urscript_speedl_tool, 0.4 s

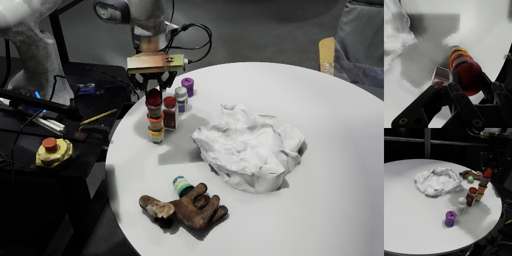R -109 724 919, 0 100 0, -99 0 -11, 37. Camera 906, 0 68 73, 100 0 0

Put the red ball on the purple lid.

speedl(in_tool([0.001, -0.001, 0.000, 0.00, 0.00, 0.01]), a=5)
rq_move(77)
